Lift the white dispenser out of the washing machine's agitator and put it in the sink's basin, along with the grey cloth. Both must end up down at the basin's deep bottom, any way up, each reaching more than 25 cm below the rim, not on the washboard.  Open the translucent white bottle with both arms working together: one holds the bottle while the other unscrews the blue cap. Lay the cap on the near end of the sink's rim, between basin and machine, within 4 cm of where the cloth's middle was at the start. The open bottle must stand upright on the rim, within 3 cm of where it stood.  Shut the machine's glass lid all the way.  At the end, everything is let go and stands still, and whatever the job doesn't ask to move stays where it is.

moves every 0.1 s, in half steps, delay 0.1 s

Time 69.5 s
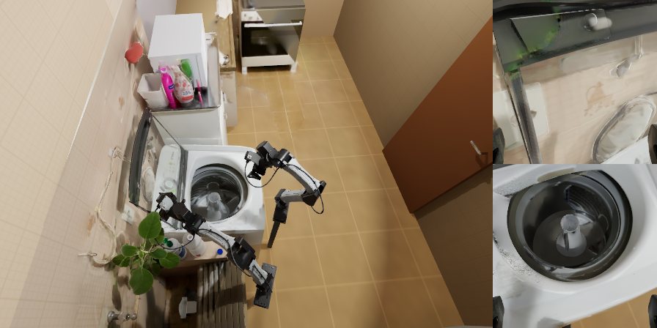C558 R503791426440578517527500596097 L385778373410505542542499591097

hold
hold
hold
hold
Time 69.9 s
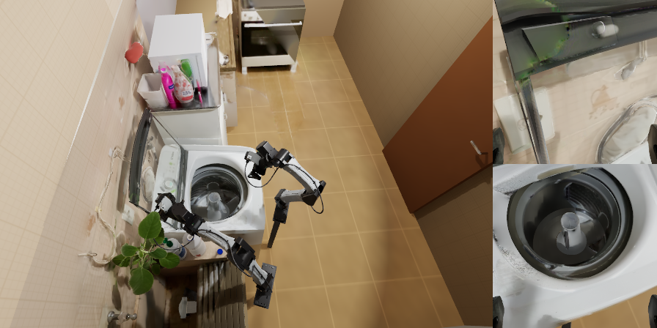C558 R503791426441579517527500596097 L384777371409505542542501591097

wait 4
L478508500
L456516497
L437530495500502500500
L427544493500504498500
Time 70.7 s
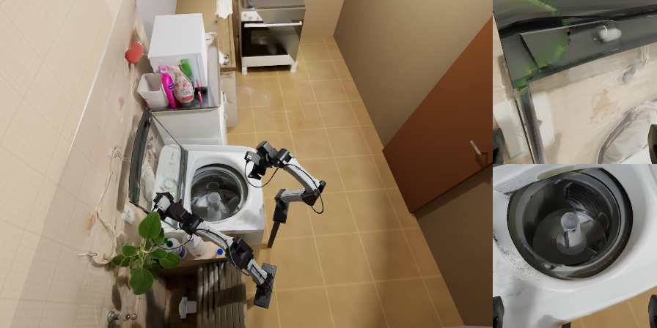C558 R503791426441579517527500596097 L381777372409503542542500591097

L440544508500514498500
L456536527500522500500
L479528544500532500500
L494522553500538500500
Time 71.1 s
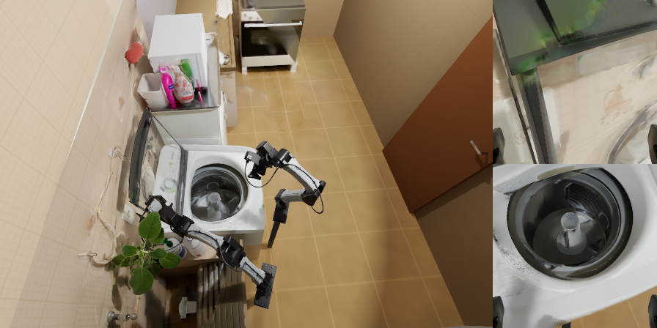C558 R503791426441579517527500596097 L370785374412504547547500588097

L505518546500540500500
L511516537500538500500
L510514521498528498488
L507510512500520500488
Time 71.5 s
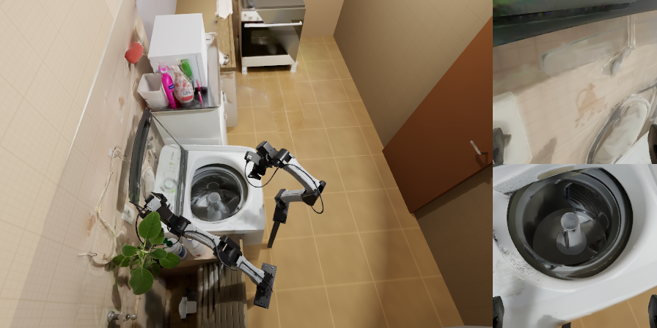C558 R503791426441579517527500596097 L371787380421504561561499579092

L505504508500512500485
L507500514500510500491
L511494519500510500488
L514490523500510500492
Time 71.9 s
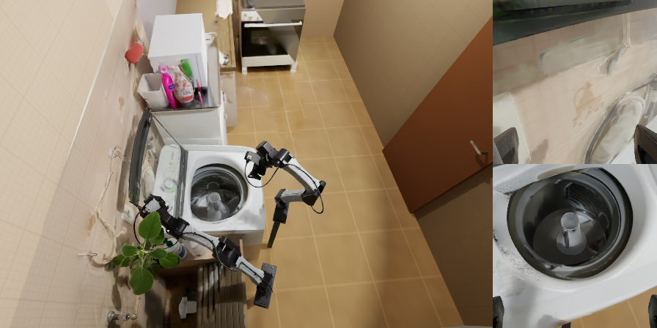C558 R503791426441579517527500596097 L370787378422504563563499578077

L516484527500510500486
L518480533498508504488
L529470542498508506483
L538460551497506510486
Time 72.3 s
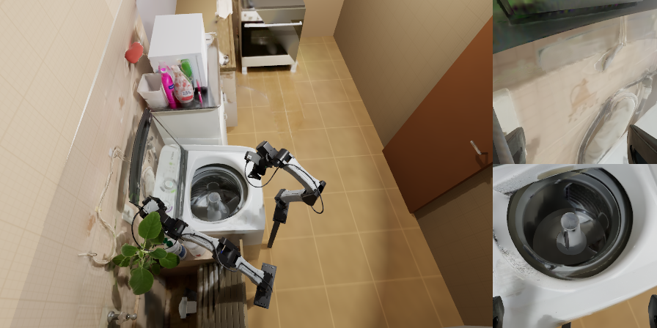C558 R503791426441579517527500596097 L370787378425508566566494575067

L548456553497508514486
L556450552495508516487
L568452549495512518482
L582452548497516518482
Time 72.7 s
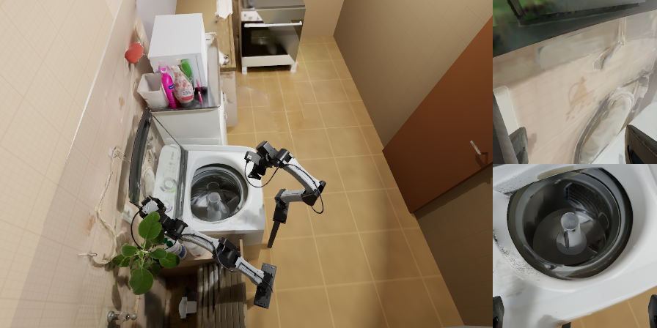C558 R503791426441579517527500596097 L370787377426509567566493574065

L600456547497520516476
L608464544495524516479
L612470544495526516476
L614476544495526516480
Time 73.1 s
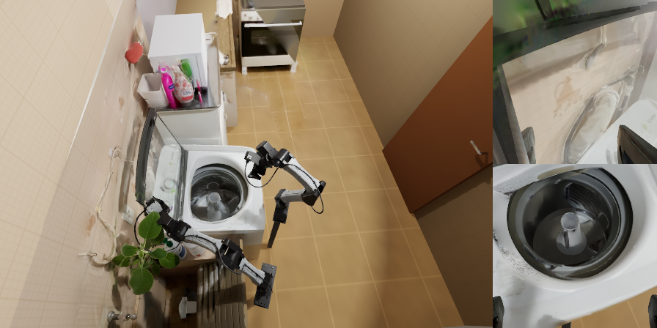C558 R503791426441579517527500596097 L379784377432507573572492569053

L618486543495528514476
L621494539495530514480
L627500539493534513476
L633506536495538508479
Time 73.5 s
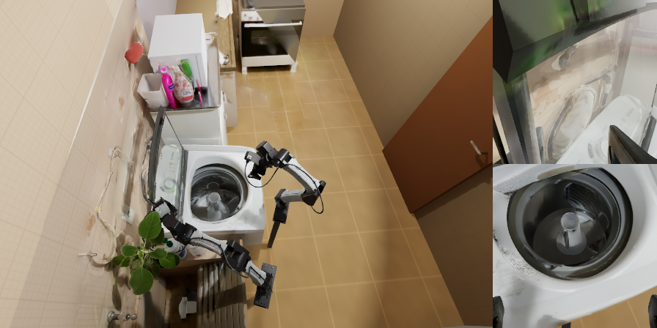C558 R503791426441579517527500596097 L390783377440502580580497560041

L637516532487538513478
L640524528483536517480
L640532522479534520480
L636538516476532522483
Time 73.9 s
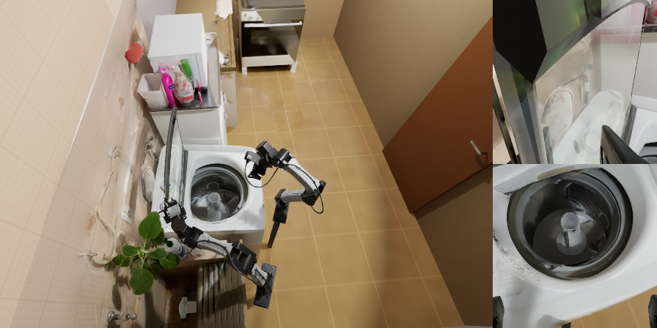C558 R503791426441579517527500596097 L403784378451500587587511549032

L627544511476530524482
L623546505476526526485
L616552501478522526486
L608554498478518528488
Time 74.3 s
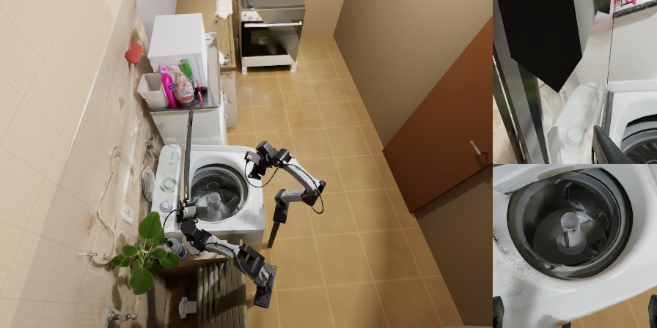C558 R503791426441579517527500596097 L422789379468503595589535529021

L582546494483512519490
L576548492485508517491
L576552490487506517493
L577554490487506519494
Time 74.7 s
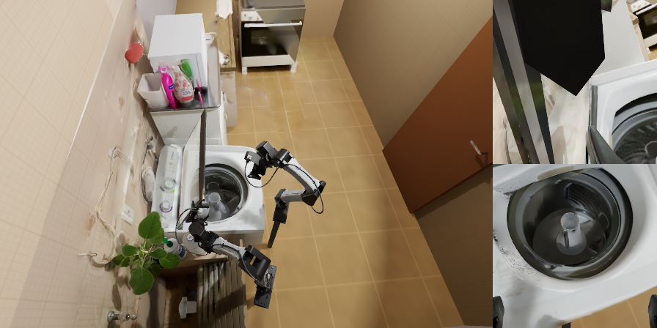C558 R503791426441579517527500596097 L434795380477506597585551517015

L577560490489506519495
L576562490490506521500
L577564490490508523506
L576568490488508523500
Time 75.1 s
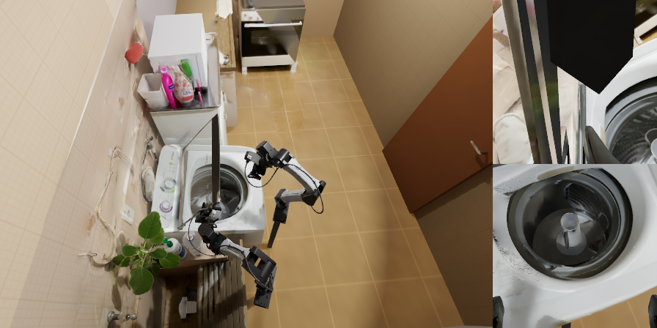C558 R503791426441579517527500596097 L447803381483508598577563508013

L572570491488506525500
L569570489488506525500
L567576489488506525500
L563580489488506525500
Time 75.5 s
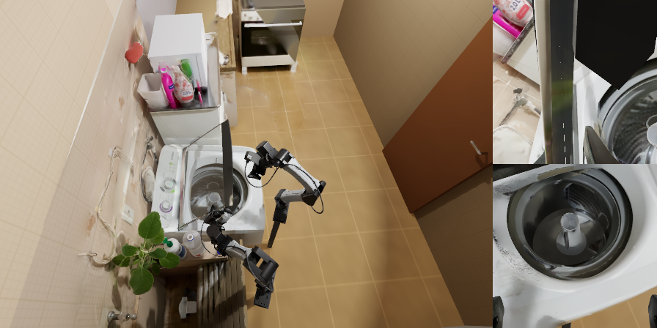C558 R503791426441579517527500596097 L456813381486511598565576501013

L563582487486508525500
L561590487486510523508
L561598487484510523500
L561602487482512523500
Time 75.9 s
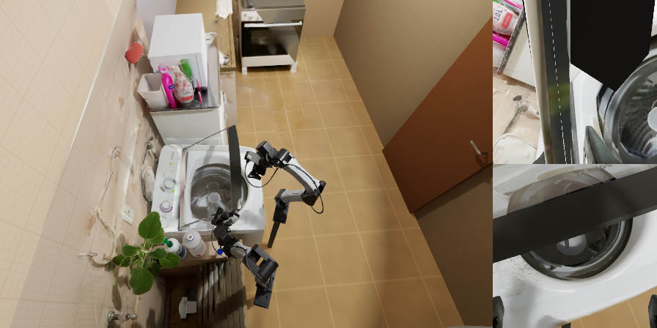C558 R503791426441579517527500596097 L463824382486514598551586495014

L555606486480510524509
L551610486478510524500
L547610485478508522500
L541612485476506522508
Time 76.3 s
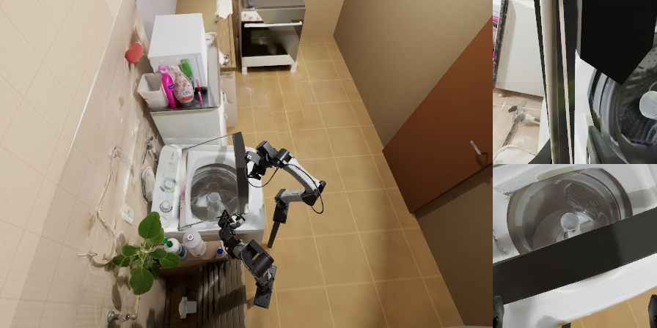C558 R503791426441579517527500596097 L469837382487520597535593486018

L537612483475506520500
L533610484475504518500
L527586482479502512500
L525576482480500507507
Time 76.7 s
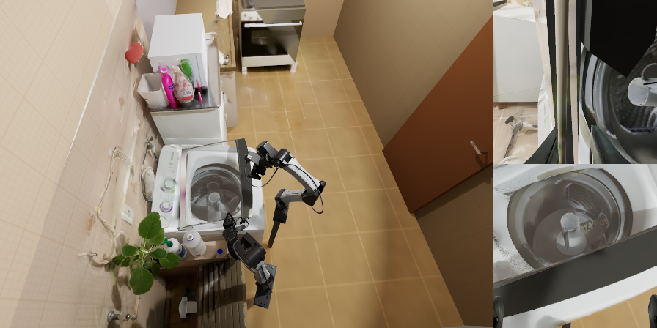C558 R503791426441579517527500596098 L473850382487525596520595478021

L523570482480500503500
L523570480480498503500
L521564480482498501500
L521556480484498499500
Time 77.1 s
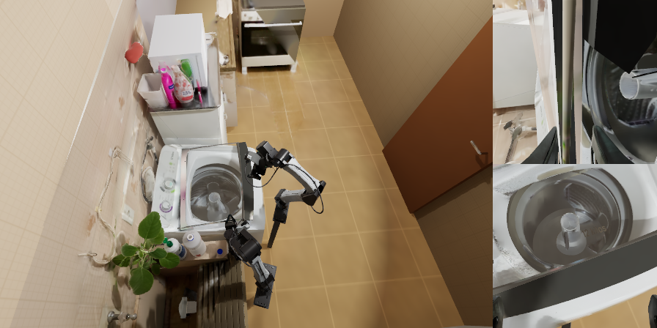C558 R503791426441579517527500596098 L474855382486528595513596474023

L523552480484498497500
L523550480484498495500
L523550480484498495500
L525552480482498495500
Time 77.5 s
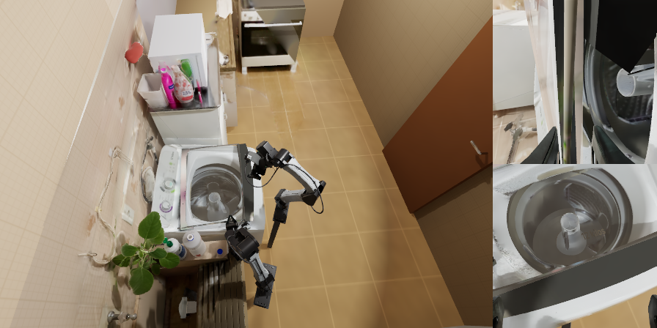C558 R503791426441579517527500596098 L474859382485528595509596473023

L525552480482498495500
L525546480482498495500
L525542480483498493500
L525542480483498491500
